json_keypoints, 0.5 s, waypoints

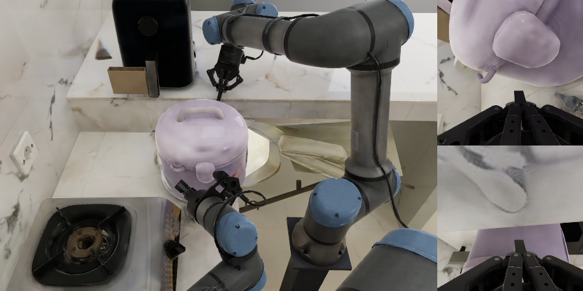R 293 -726 22, 24 59 -77, -96 26 -10, 0. L 383 -370 -11, 45 -74 -50, -62 15 -77, 0. Camera 279 197 761, 1 -69 -73, -100 -2 0
{"right": {"points": [263.8, -796.1, 115.0, 302.6, -728.4, 23.3, 283.4, -723.1, 21.3]}, "left": {"points": [329.0, -281.5, 49.2, 376.2, -368.8, -19.1, 388.9, -371.8, -3.4]}}

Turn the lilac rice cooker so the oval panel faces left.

{"right": {"points": [265.0, -792.7, 110.6, 304.1, -725.0, 19.0, 284.5, -719.6, 16.9]}, "left": {"points": [332.0, -284.4, 47.1, 378.6, -372.4, -20.7, 390.9, -375.5, -5.2]}}
